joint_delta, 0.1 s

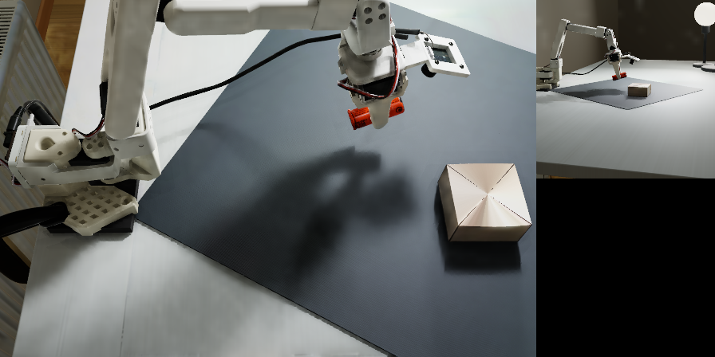R joints -12 20 -8 67 -88, 255 48 51, 21 6 -97, -20 98 2, 18. Camera 151 -281 476, 0 52 -85, 100 -1 0

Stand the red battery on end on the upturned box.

R545381676285504482
